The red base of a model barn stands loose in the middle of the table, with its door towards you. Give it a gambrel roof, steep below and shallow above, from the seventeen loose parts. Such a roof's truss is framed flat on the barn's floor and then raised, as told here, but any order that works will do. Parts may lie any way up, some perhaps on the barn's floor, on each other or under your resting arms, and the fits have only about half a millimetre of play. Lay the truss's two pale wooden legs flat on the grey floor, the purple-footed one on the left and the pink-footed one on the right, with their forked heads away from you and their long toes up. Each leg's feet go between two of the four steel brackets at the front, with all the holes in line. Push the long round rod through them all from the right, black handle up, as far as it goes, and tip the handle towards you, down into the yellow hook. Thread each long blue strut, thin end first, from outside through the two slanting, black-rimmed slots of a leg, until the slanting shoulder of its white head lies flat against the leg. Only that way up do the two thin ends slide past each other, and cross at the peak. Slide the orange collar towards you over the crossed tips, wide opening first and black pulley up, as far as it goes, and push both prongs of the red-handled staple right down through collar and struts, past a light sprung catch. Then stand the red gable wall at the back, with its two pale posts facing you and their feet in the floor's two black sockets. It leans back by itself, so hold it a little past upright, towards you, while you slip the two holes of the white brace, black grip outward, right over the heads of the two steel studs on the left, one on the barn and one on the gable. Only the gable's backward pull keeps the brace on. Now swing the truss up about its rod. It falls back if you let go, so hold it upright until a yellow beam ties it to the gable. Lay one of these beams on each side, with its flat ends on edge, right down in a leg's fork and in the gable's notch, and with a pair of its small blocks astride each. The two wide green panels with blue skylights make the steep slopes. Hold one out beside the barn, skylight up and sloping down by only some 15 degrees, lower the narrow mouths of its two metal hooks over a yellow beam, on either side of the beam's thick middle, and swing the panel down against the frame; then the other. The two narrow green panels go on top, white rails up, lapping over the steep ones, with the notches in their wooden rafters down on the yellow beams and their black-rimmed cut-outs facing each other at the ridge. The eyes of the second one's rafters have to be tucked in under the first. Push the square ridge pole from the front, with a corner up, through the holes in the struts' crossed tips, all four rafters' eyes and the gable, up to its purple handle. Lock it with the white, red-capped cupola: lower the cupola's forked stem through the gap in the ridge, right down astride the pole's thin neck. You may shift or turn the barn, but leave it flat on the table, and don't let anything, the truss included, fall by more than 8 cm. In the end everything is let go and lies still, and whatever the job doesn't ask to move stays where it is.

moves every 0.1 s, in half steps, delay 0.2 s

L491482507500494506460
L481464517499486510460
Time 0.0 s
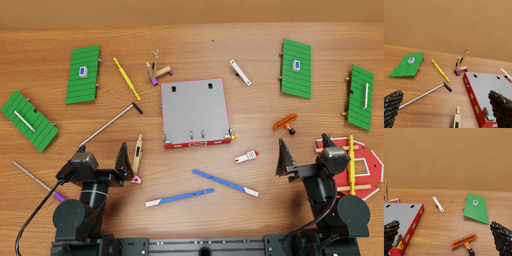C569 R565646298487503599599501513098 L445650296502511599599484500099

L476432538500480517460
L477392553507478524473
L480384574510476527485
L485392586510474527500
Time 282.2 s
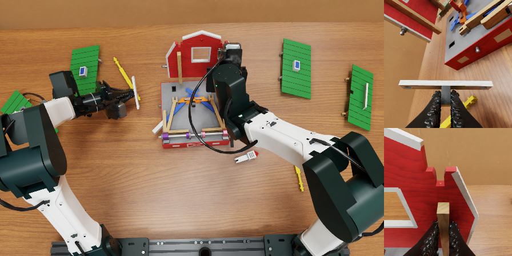C569 R518653357496531595600500505010 L453678346585531543505576436009

R485498495511502500491
R486498497509502499491
R496492501509502499491
R501492504508504501491
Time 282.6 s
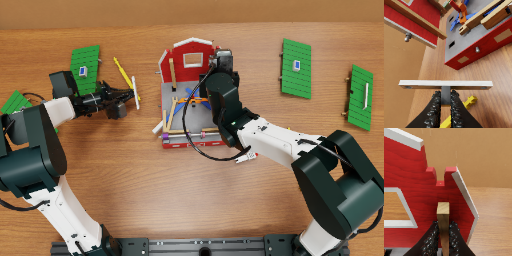C569 R514655355493527596600498507010 L453678346585531543505576436009

R504494506508504503491
R502500505506504502491
R503504503506504502491
R502498505506504502491
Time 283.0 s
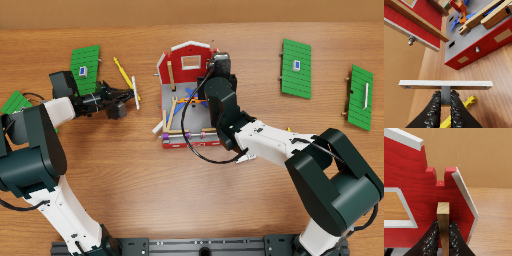C569 R514657355493526596600498508010 L453678346585531543505576436009

R502492505506504502491
R504484506506504502491
R504482506506504502491
R504482506506504502491
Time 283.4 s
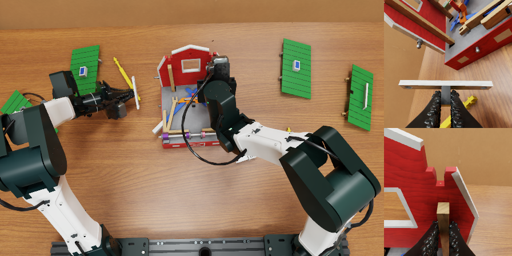C569 R514659355493526596600498508010 L453678346585531543505576436009

R502480507506504502491
R502482507506504502491
R502484505
R500484506
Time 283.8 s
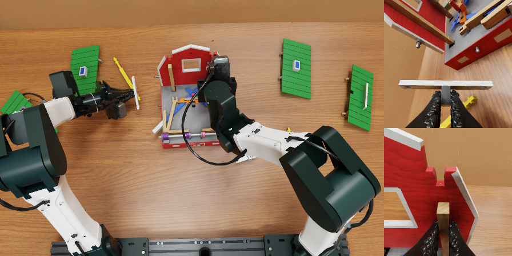C569 R514659355494525597600498507010 L453678346585531543505576436009

R499488504
R497488503
R497490503
R497490503
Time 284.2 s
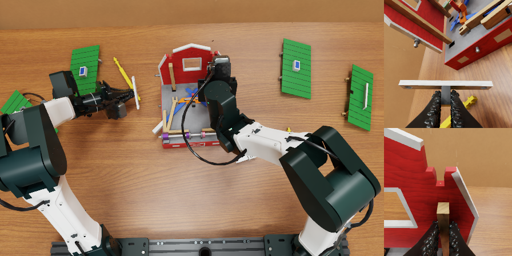C569 R515658355495524597600498506010 L453678346585531543505576436009

R497490503
R497492503
R497494501
hold
hold
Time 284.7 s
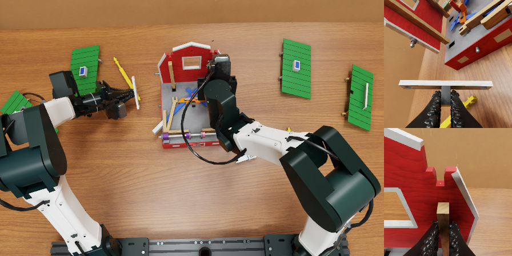C569 R514657356494523597600499506010 L453678346585531543505576436009

hold
R502506501497500503491
R506512502
R506516502
R506520502
R506524502
R506530500495500502491
R506536500493500502491
R508538501493500502491
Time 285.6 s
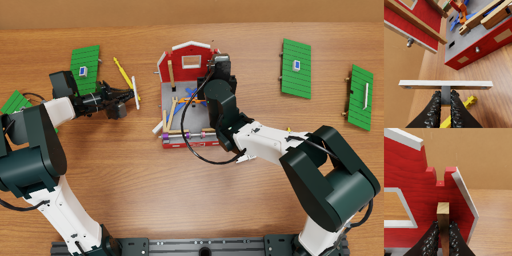C569 R514657356494522597600499506010 L453678346585531543505576436009

R506540500493500502491
R506542500495500502491
R507538498
R510536497493500502491
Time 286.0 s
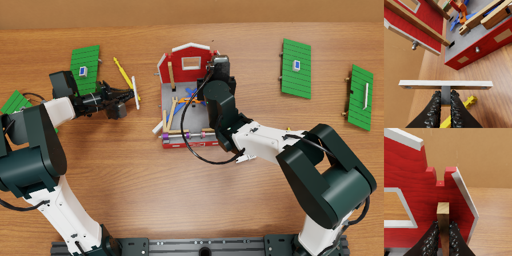C569 R514659356494522597600499506010 L453678346585531543505576436009

R510532495493500502491
R510532497493500502491
R510532495493500502491
R510530497493500502491
R506528494494498500491
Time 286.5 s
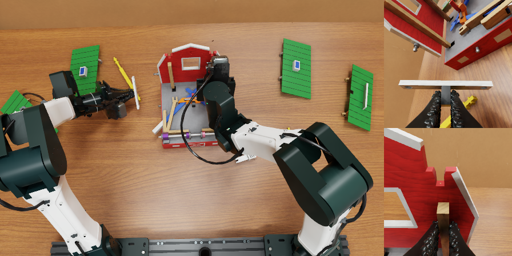C569 R514660356494522597600500506010 L453678346585531543505576436009

R505526493494498500491
R506526496494498498491
R506524496494498498491
R503524497492498497491
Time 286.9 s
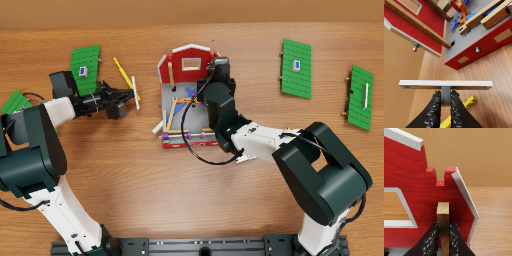C569 R514660356494522597600501506010 L453678346585531543505576436009

R503524497493498495491
R503522497493498495491
R499510497496500499491
R496498499500500500491
R494494498
R494490498
R499490497499500497491
R503490499
R503490499497500497491
R501488496495498496491
R501490496495498496491
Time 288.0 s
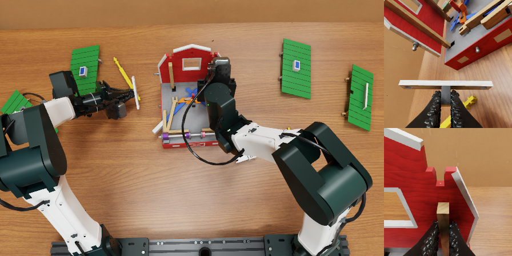C569 R514660356494522597600502506010 L453678346585531543505576436009

R503492497
R503492499
R503492499
R503492499
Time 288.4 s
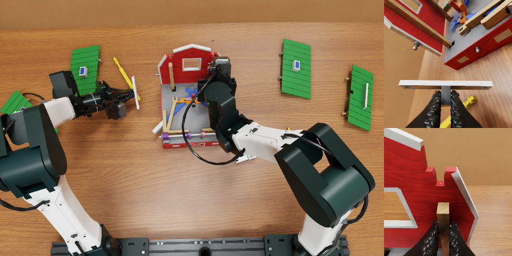C569 R514660356494523597600502506010 L453678346585531543505576436009

R503492499
R503492499
R503492499
R503492499
R502492501
R502494501
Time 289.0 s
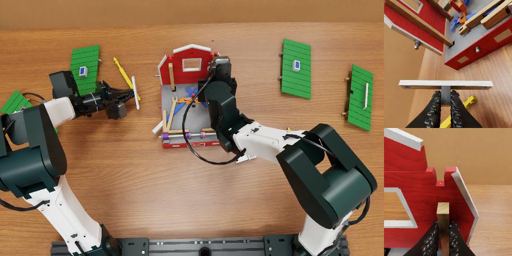C569 R514660355493525597600501507010 L453678346585531543505576436009

R502494501
R502494501
R500494500
R500496500
R500496500
R500496500
R500496500
R500496500
R500496500
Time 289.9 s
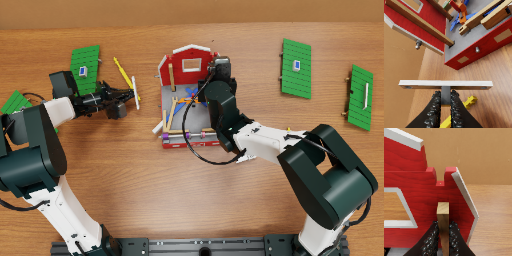C569 R514660355493525597600500507010 L453678346585531543505576436009

R500496500
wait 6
R502498501501502498491
R504498501
R504498501
R506498500
R506500500
R504500499
R504502499
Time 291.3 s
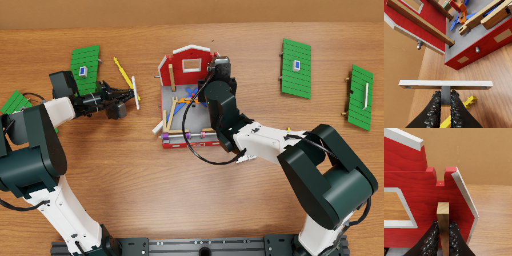C569 R514660355493525597600499507010 L453678346585531543505576436009

R504504499
R504504499
R504508499
R504508499
R504510499502504501491
R504510501
R502510501
R502510501
R504510501
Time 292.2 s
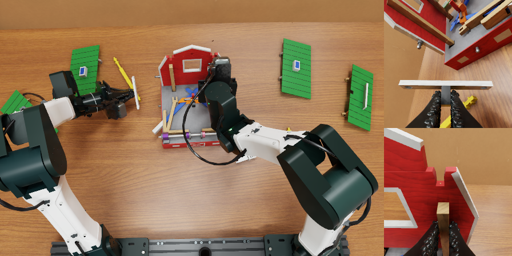C569 R515660355493525597600500507010 L453678346585531543505576436009

R504510501
R501512503
R499512502
R497510501
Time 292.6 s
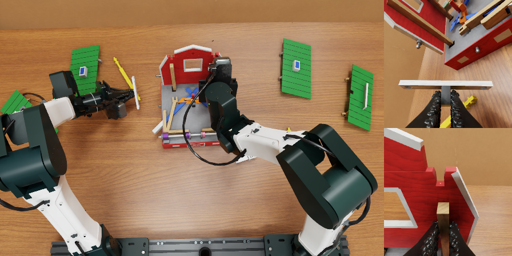C569 R516660355495523597600500505010 L453678346585531543505576436009

R497510501
R497510501
R497510501
R496510501
R496510499
R496506501
R496504501496496501491
R496502501
R494502500
R489502496
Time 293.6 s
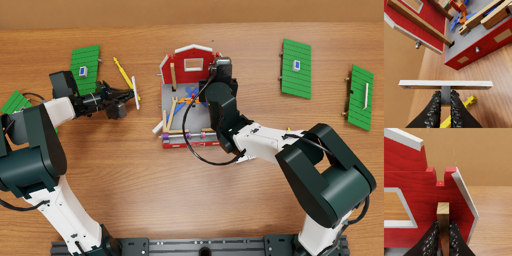C569 R516660356496523597600500504010 L453678346585531543505576436009

R485504495
R487504495
R489506496
R489506496
R489506496
R490508499
R494510500
R494510500
R494508500
R494510500
R494510500
R494510500
R494510500
R494508500
R494508500
R491504497
R487500495497496501491
R487498493
R486496493
R486498493
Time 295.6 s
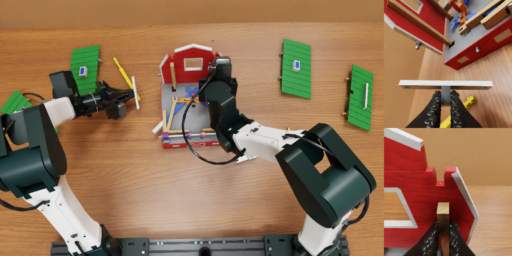C569 R515660356496524597600499504010 L453678346585531543505576436009

R484498492
R482500491
R482500491
R480500491
R480500491
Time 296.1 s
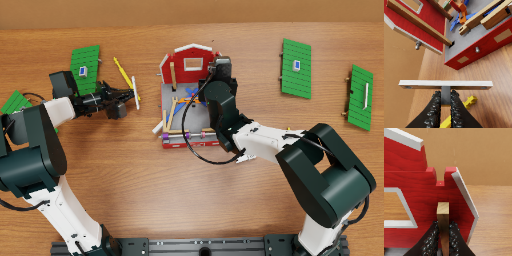C569 R515660356496524597600499504010 L453678346585531543505576436009

R480500491498494499491
R480500491498494499491
R479500493498494499491
R483500494498494499491
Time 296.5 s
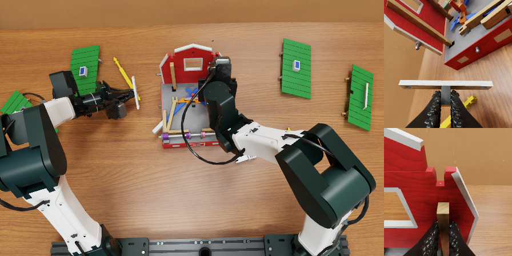C569 R515660355497524597600499503010 L453678346585531543505576436009

R485500495500494500491
R491496497
R492496497
R492496497
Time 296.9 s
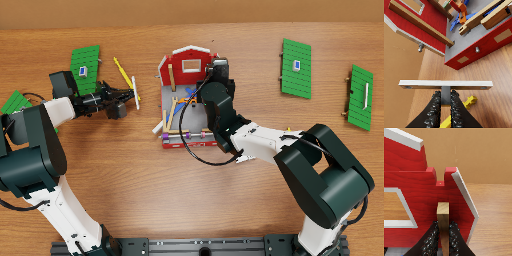C569 R514661355497525597600498504010 L453678346585531543505576436009

R492496497
R492496497
R494496498
R494496498
R494496498
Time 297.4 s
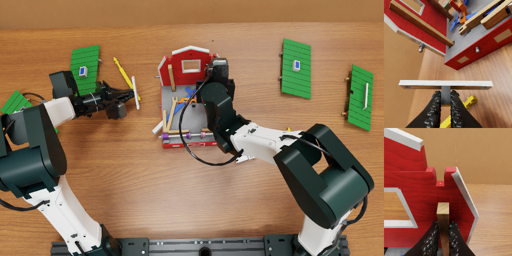C569 R514661355496525597600498504010 L453678346585531543505576436009

R494496498
R494496498
R494496498
R494496498
R494496498
R494496498
R494496498
R494496498
R494496498
R496496499
R496496499
R496498499
R499498502
R504500506499496504491
R506502506
R508506507
R506508506
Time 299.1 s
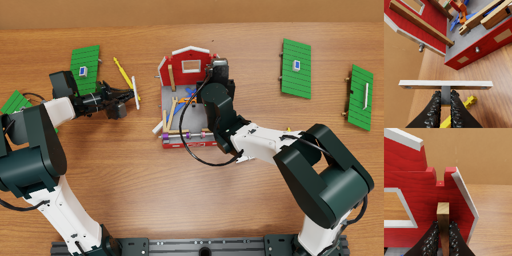C569 R514661355496525597600498505010 L453678346585531543505576436009

R508510507
R506514506
R506516508
R506516508
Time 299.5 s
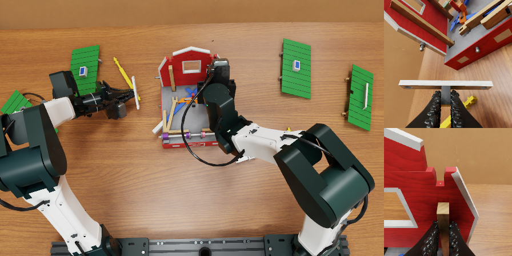C569 R514661355494524597600499506010 L453678346585531543505576436009

R506516508
R506516508
R506516508
R506516508
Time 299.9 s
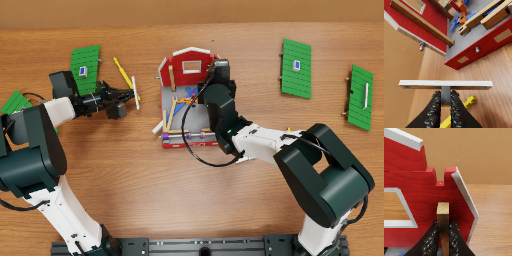C569 R514661355494524597600499506010 L453678346585531543505576436009

R506514508
R506512508
R506508506
R505504504
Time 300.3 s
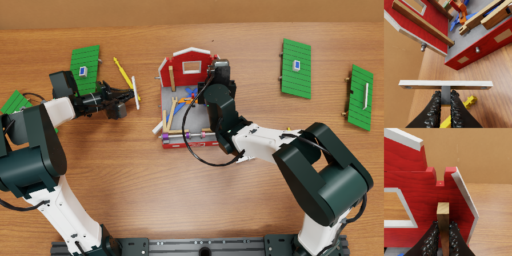C569 R514663355493525597600500507010 L453678346585531543505576436009

R505500504
R503500503
R503500503
R503500503
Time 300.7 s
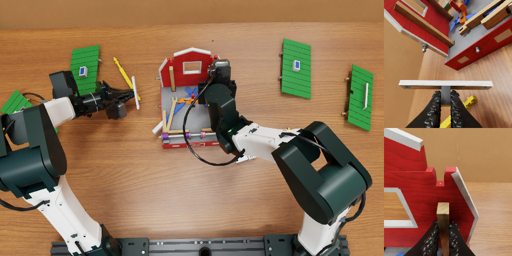C569 R515663355493525596600501507010 L453678346585531543505576436009

R503498503
R503498503
R503496503
R503496503
R503496503
R503498503
R504498501
R504498501
R504498501
R504498501
R504498501
R504498501
R502500494505502498491 L516508502496498501492
R500502487510500497491 L532516505491498501492
R501502485511500500491 L542520502489496500492
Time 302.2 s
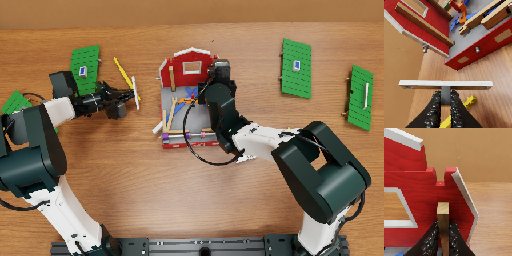C569 R514663355493525596600500507010 L453678346584531544505577436009

R503502484508502501491 L546518501489498500492
R503502486506502500491 L539516499489496500492
R503502486506502500491 L529512502491496501492
R502500488 L523510502493496502492
